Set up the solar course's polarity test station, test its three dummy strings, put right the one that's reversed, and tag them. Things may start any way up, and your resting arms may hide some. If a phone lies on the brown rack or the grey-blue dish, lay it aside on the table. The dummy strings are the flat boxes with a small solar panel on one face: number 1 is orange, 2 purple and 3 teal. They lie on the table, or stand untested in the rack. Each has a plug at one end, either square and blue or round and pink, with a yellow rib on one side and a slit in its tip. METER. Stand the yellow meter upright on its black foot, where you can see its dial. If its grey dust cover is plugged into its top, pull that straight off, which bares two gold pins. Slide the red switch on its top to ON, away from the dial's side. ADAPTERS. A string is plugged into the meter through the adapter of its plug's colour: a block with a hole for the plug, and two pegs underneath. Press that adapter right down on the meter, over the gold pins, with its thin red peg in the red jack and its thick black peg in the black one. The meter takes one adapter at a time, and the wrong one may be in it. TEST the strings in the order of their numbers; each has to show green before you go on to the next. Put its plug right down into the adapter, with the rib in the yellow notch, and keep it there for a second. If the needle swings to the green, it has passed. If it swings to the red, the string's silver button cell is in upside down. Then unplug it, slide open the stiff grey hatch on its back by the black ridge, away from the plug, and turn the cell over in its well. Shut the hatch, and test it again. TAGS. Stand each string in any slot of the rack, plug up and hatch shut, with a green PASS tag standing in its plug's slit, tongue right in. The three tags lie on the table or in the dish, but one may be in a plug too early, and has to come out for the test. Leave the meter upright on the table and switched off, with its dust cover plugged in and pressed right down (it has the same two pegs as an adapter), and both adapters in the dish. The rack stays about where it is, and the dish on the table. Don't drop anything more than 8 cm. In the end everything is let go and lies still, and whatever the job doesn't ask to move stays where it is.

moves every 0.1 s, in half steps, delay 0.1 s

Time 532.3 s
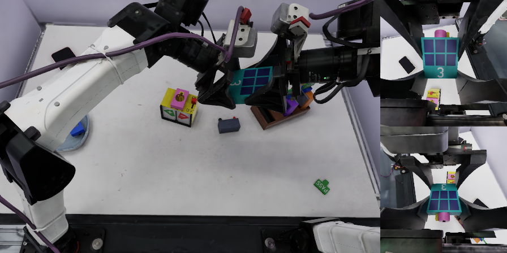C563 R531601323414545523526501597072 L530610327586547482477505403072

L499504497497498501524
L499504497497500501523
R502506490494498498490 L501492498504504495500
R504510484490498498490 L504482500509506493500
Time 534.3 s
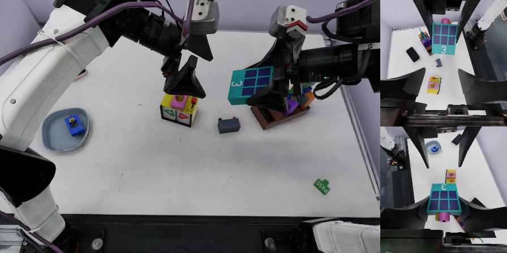C563 R533603324417550523524496597072 L510602332586550493490504401095

R610600550515482397490 L369518524483428528500
R618608549512472387490 L390534521481440523500
R618610549507460385490 L419542527483458517500
R617606552504452386490 L438542530486470514500
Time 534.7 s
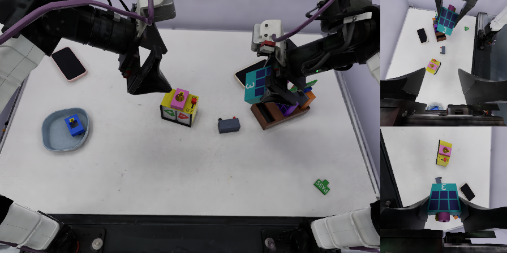C563 R545615333441578521510481598072 L491598332580557517519502402095

R611610550498446392490 L459540525487480512500
R606612548493442399490 L472538517488486510500
R588614544491450415490 L481536510488488508500
R574612543492458431490 L484536509488490508500
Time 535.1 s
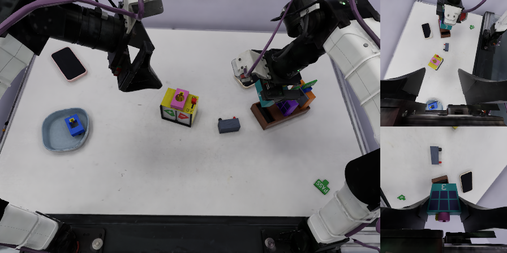C563 R557632343477597509477485596072 L487599335578559522525502403095

R552598526494472453490 L483536511488490508500
R537592510495484468490 L483532511488490508500
R531572492494492476490 L486530510489490507500
R527556485494496481490 L489526507492492505500
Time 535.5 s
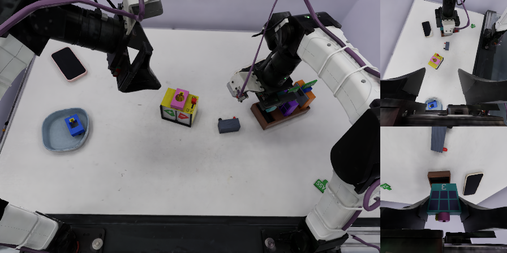C563 R562647347493600503462494592072 L486600335577560522527501404095

R525536486496498483490 L496520505492496504500
R523524485496498483490 L499508504
R522516487496500483490
R523514485496500483490 L503500503
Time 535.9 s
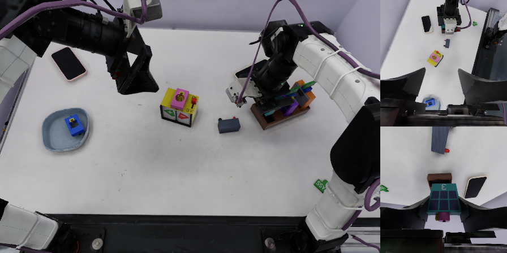C563 R562651347494600503461495592072 L484603335575563522530498405095

R523514483493500485490 L503498503
R523514483493500485490 L503498503
R521512484494500487490 L504496501
R516510487495500490490 L502492501
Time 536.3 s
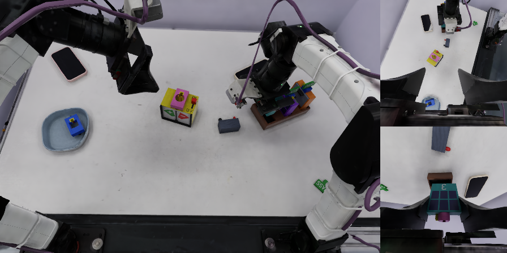C563 R563651347496600503461496592072 L484604336574563522530497405095

R510506491496500492490 L502490501
R505500498 L503492499
L503496499
hold
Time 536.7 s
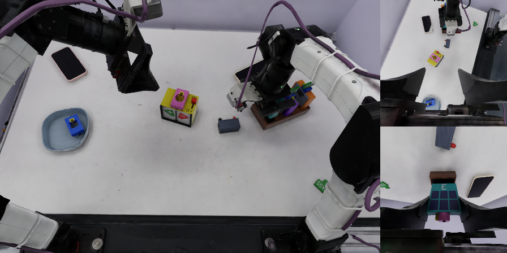C563 R565652346501600501460499592072 L485603336575563522530498405095

hold
R499496497
R499496497
hold
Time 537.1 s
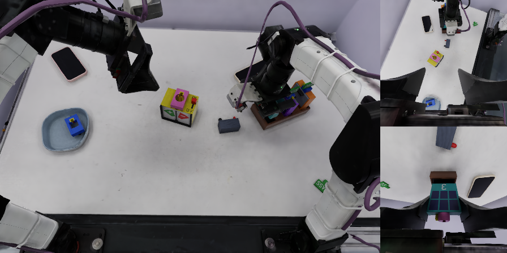C563 R565652345501600501460500592072 L485603336575563522530498405095

R497496501
R499496502
R499496504
R499496504
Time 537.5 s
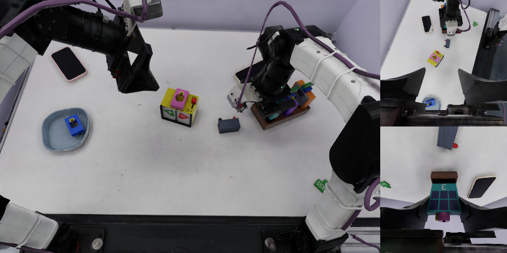C563 R565652345501600500460500592072 L485603336575563522530498405095

R499496504
R498504506506502502490
R499512508508502501490
R499520504506500500490
R502526494503500499490
R500520494
R500512496
R498506499
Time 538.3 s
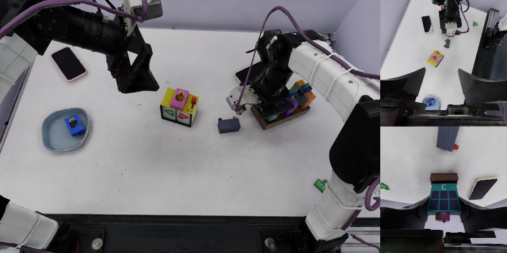C563 R565655345501600500460500592072 L485603336575563522530498405095

R499504497
R500504496
R501504496
hold
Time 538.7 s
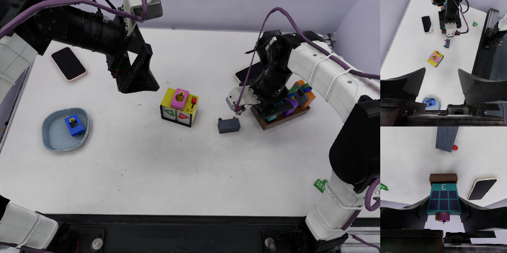C563 R565656345501600501460500592072 L485603336575562522530498405095

R500496500
R501492503
R501490503
R502490501
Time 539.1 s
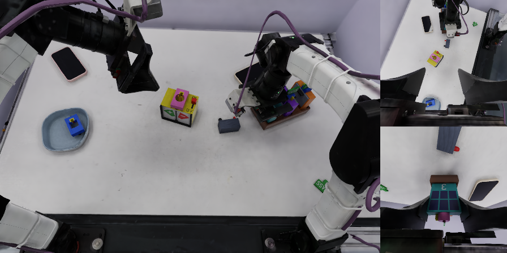C563 R565657345501600501460500592072 L485603336575562522530498405095

R500494500
hold
hold
hold
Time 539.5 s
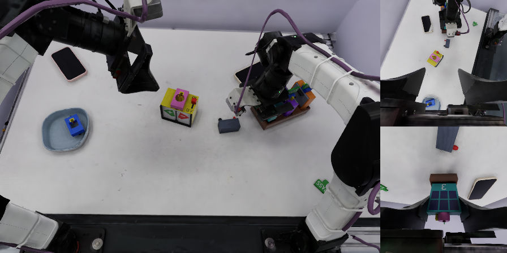C563 R565656345501600502460498592072 L485603336575563522530498405095

hold
R499506502
R499512504
R501516503497502501490
R502522501
R503522499
R501520498
R502516501
R502514501
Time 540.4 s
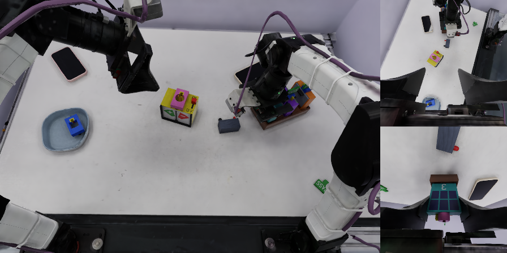C563 R565657345501600502460498592072 L485603336575563522530498405095

R502514501
R500514500
R500514500
R501514498
R501512498
R501510498
R499506497
hold
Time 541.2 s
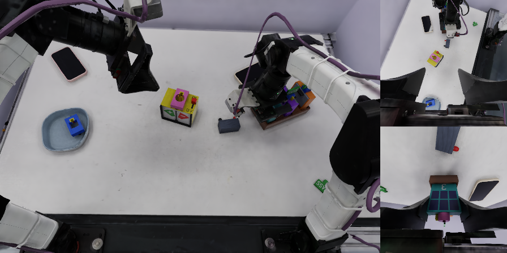C563 R565658345501600502461499592072 L485603336575562522530498405095

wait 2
R499508502
R499514504
R499520504499500502490
R497526501497500503490
R497526501
R498522499497500503490
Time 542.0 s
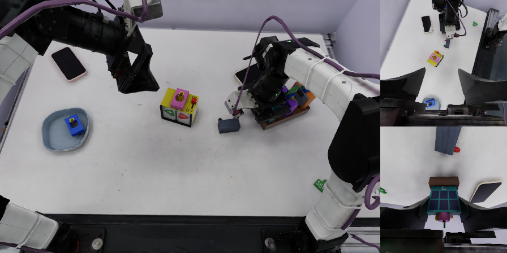C563 R565661345502600501461500592072 L485603336575562522530498405095

R498512499
R497506501
hold
hold
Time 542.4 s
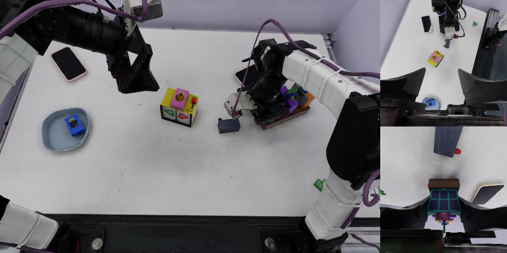C563 R565663345502600500461501592072 L485603336575562522530498405095

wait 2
R497500501
R498498499499500504524
R497498501499500504524
R498498499499500502523
hold
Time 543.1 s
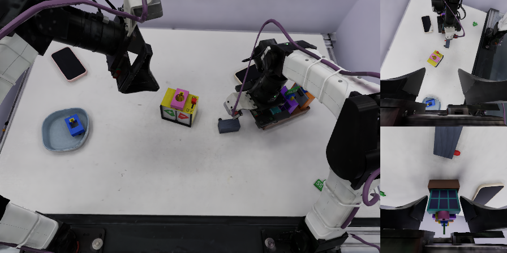C563 R565663345500600499461501592094 L485603336575562522530498405095

R504496501
R504496501
R504496501
R504496501
R504496501
R505496498
R505496491496500499500
R507478488494500498500
R509462482493500497500
R507436481493502497500
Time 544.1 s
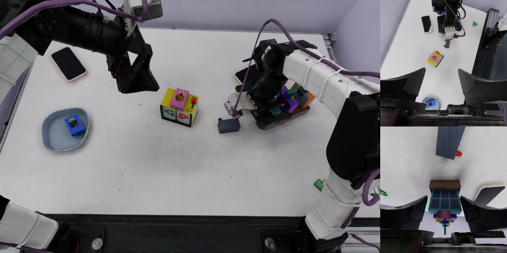C563 R565662344500600498462502592095 L485603336575562522530498405095

R508420479493504497500
R511400470493518495500
R517388461493534495500
R528378442496568494494
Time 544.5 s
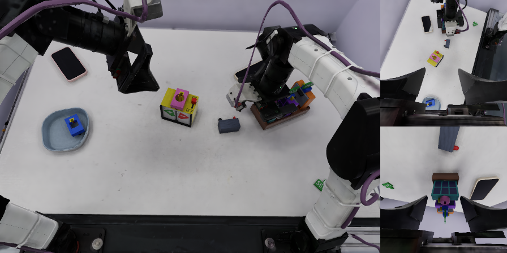C563 R565651344500600496464504593095 L485603336575562522530498405095

R540370427500596496494
R549388416503616497488
R552404413508626496492
R551430410507628498488
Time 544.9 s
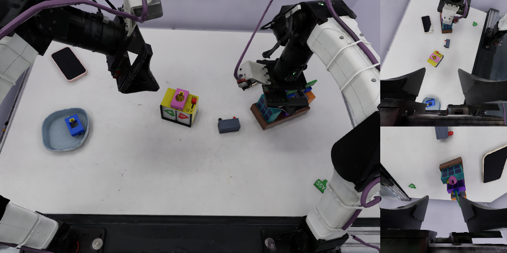C563 R569636337500600496503504600085 L485603336575562522530498405095

R547448413505628498493
R547472415504628500488
R545486414503626499492
R544498416503626499490
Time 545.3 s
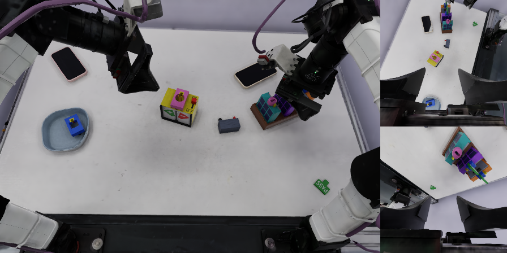C563 R576629326500600499558501581072 L485603336575562522530498405095

R544502423507626498495
R544512427509624499489
R544520433510624497492
R546532440512622496493
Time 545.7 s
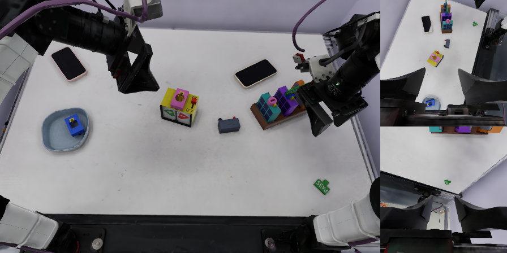C563 R583630313499600497594502535060 L485603336575562522530498405095

R547542447512622496500
R552556451515620495500
R557566457517620494500
R559588458518614492500
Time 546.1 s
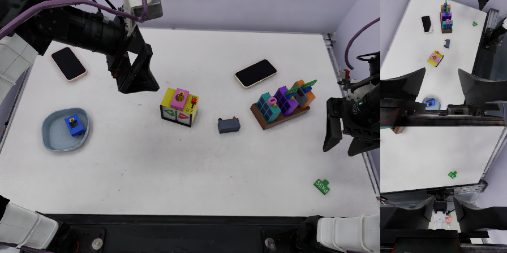C563 R590636303499600497597501477056 L485603336575562522530498405095

R560606460518608492500
R545616470514582490500
R535614481512558492500
R517590494507532492500
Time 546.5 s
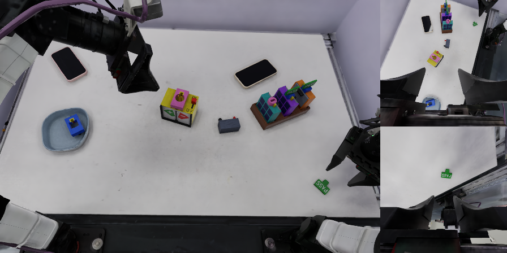C563 R597652293498600498574500432056 L485603336575562522530498405095

R508568495504518495500
R509540504505510493500
R507526505504506495500
R506516507504504495500
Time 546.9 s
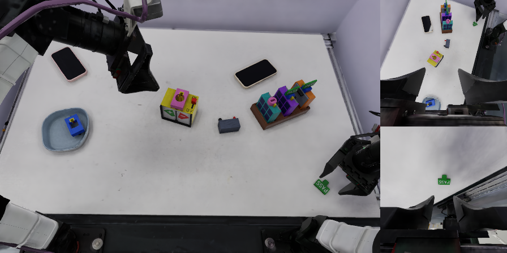C563 R598661292498600498568500426056 L485603336575562522530498405095

R503514503501504496500
R502514501
R501512498
R501510498
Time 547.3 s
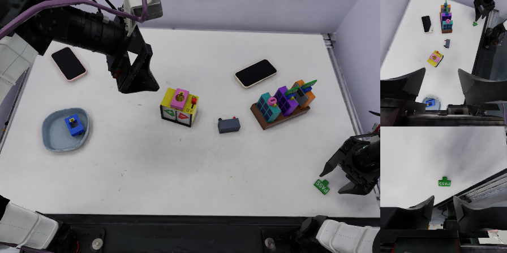C563 R598662292499600499567500426056 L485603336575562522530498405095

R503506499
R504502500
R503502499
hold
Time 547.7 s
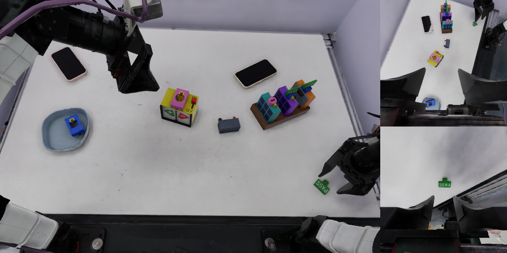C563 R598663292500600500566500425056 L485603336575562522530498405095

hold
hold
hold
hold
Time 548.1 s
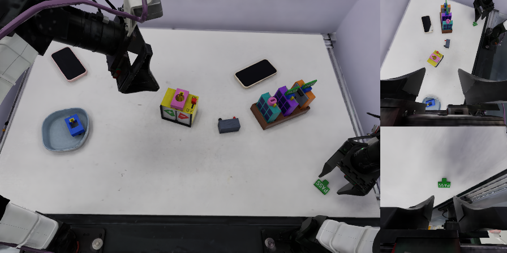C563 R599663292500600499566499425056 L485603336575562522530498405095

R504512506503502497500
R510526512507502494500
R510540512507502494500
R510546512506502496500
R509542510505502498500
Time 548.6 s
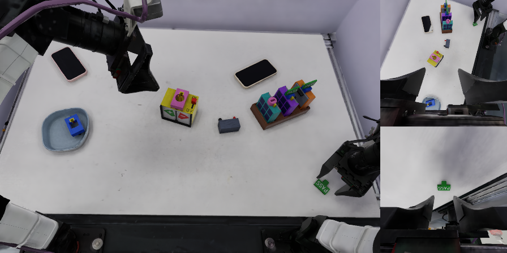C563 R599667292501600500566499425056 L485603336575562522530498405095

R507538509
R504530506503502499500
R501526503
R501516503
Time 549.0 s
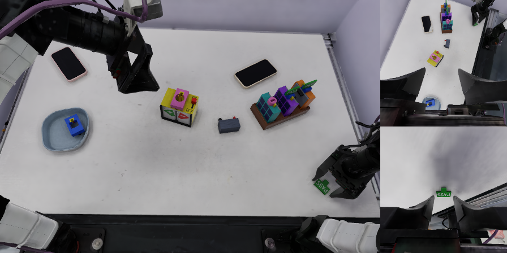C563 R599673292501600500565499424056 L485603336575562522530498405095

R503508503
R504502506
R504500506
R503500503
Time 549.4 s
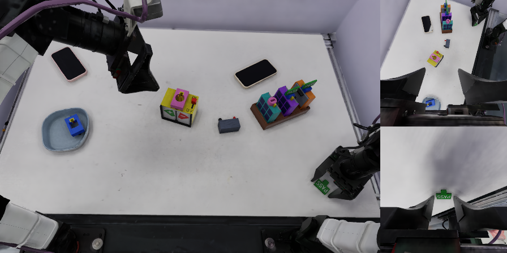C563 R599675292501600500565499424056 L485603336575562522530498405095

hold
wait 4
R501500503500500500460
R501500503500500500460
R501500503499500502460
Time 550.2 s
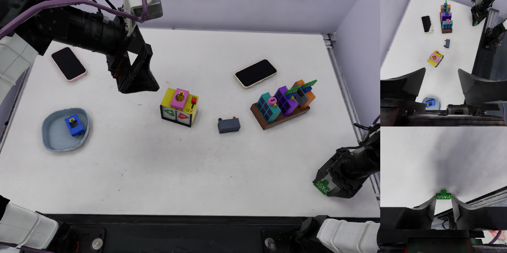C563 R599675292502600500565499424042 L485603336575562522530498405095

R501500503499500502462
R499500502499500502462
R499500502500500500462
hold
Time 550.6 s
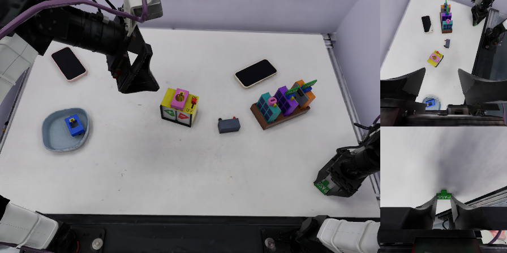C563 R599675292501600500565499424039 L485603336575562522530498405095

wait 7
R495482492497500503490
R487466482492502505490
R480442486492512505490
R476422491492524504490
R455408517497542501490
R434404539501558498490
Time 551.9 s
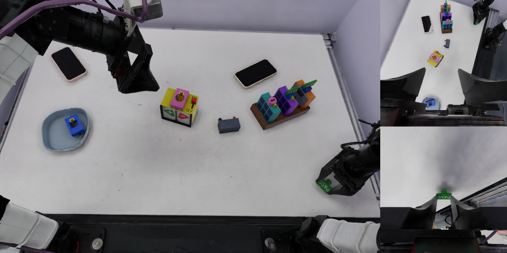C563 R598669293500600498559499419039 L485603336575562522530498405095

R409418560503568499490
R399436571503574499490
R390462576504572500490
R387480584506566500490
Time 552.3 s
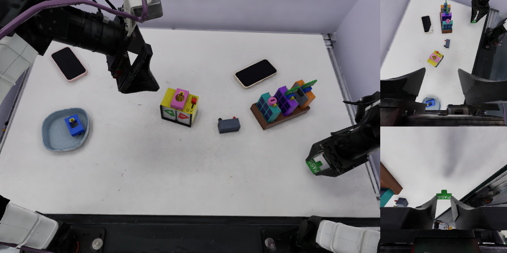C563 R586659305502600502538502407039 L485603336575562522530498405095

R397510575504546501490
R412532570504530501490
R446544548504516500490
R471548532505506498490
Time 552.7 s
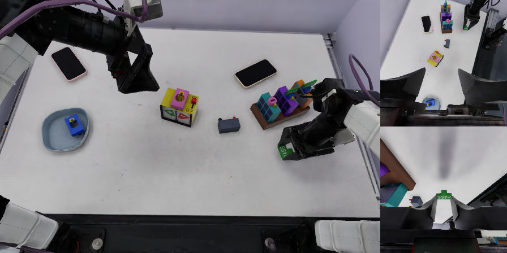C563 R569662315501600501522501402039 L485603336575562522530498405095

R490540509501504498490
R499540487494500498490
R503526480494500498490
R503512482
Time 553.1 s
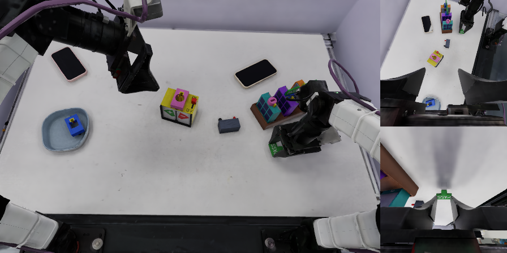C563 R567668318501600502519501402039 L485603336575562522530498405095

R503502486
R502500488
R503500486
R502500484
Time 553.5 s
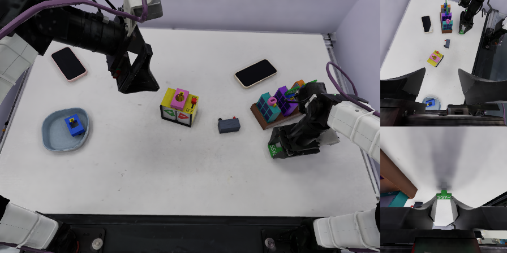C563 R567669318500600502518502402039 L485603336575562522530498405095

R502498484
R502498488
R502494494
R501494496
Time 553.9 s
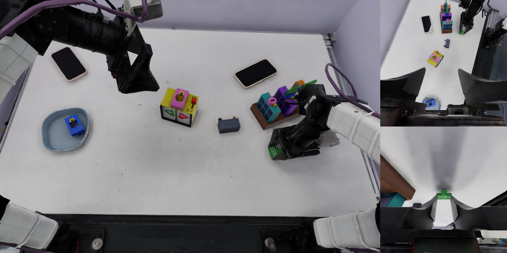C563 R567670317501600501518500402039 L485603336575562522530498405095

R501494496
R500498496
R500500496
R500500496
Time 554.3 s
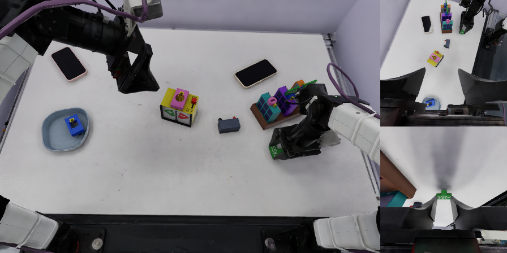C563 R567669317502600502518502402039 L485603336575562522530498405095

hold
hold
hold
hold
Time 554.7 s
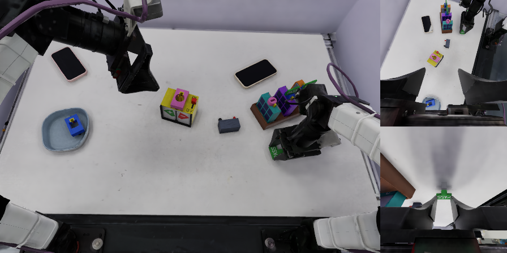C563 R567669317502600501518501402039 L485603336575562522530498405095

hold
R499512508503498499490
R500522513505498498490
R499530508503498499490
R499532504
R500526506
R499518508
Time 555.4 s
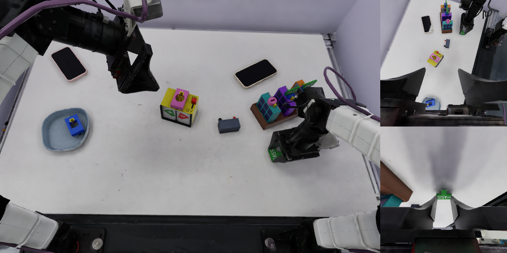C563 R567672316502600500519500402039 L485603336575562522530498405095

R500512513
R500510511
R499510508
R499510508
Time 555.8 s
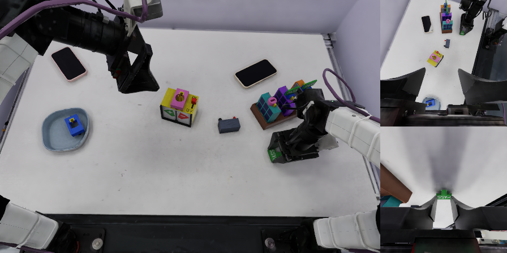C563 R567673316502600501519501402039 L485603336575562522530498405095

R500510506
R500506506
R499502502
R500500500
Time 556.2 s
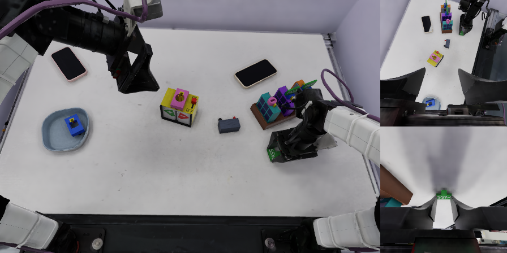C563 R567674317502600501519501402039 L485603336575562522530498405095

hold
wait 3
R501500498498500499530
R501500498498500499530
R500500500498500499529
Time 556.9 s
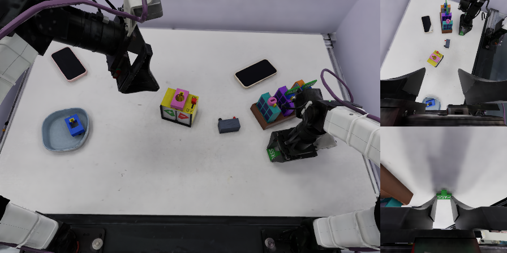C563 R567674317502600502519501402052 L485603336575562522530498405095

hold
hold
hold
hold
